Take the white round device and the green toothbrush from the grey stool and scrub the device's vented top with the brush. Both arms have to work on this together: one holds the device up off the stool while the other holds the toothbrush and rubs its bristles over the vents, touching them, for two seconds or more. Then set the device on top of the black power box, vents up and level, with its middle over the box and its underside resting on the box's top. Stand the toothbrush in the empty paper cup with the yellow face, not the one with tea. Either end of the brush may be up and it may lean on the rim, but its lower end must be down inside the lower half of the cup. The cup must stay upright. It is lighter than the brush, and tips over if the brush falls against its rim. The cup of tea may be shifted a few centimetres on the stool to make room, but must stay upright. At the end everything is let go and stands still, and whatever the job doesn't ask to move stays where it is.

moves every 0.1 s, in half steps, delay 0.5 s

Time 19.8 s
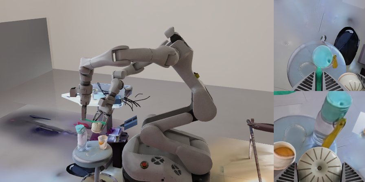C520 R426715644457583465420482557081e505637738 L409686622487599502501498600010e477561578 E500539

R489488491499504508490 L465488551501512506491
R489488491499504510490e498498500 L462486562501512508491
R491488493499502506490e494492503 L479494541501508504491
R493490495499500504490 L489500538501508504491
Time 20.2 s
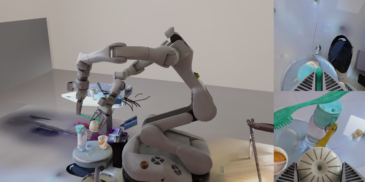C520 R423713644449580468423475559081e506638737 L400681632481598503511499599010e474559587 E500539

R490488497 L489502540501508504491
R492490499501502504490 L489502542501508504491
R494492499 L493502525
R499496496 L504508518
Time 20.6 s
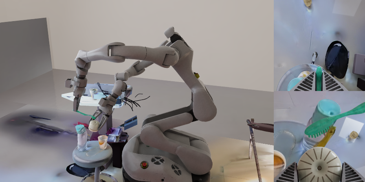C520 R422712643445578469426471561081e507639737 L393679641477597504517500599010e471560595 E500539

L510512515
L510512515
L510510511
Re493492505 L507508509
